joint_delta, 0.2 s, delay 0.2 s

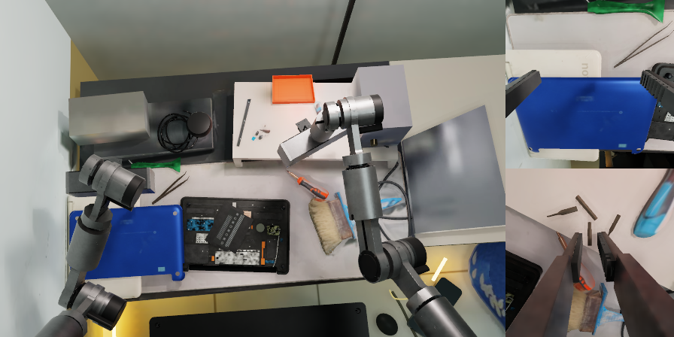R joints 153 -112 -73 -44 -25 100 -20, 516 -140 94, 9 3 -100, 44 -90 1, 14. L joints -118 -100 119 -102 0 127 -30, 444 280 127, 11 5 -99, 0 -100 -5, 92. Camera 159 8 1310, 26 -1 -97, -7 -100 0

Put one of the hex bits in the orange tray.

R503502503511500495503499 L509502502490504495497500
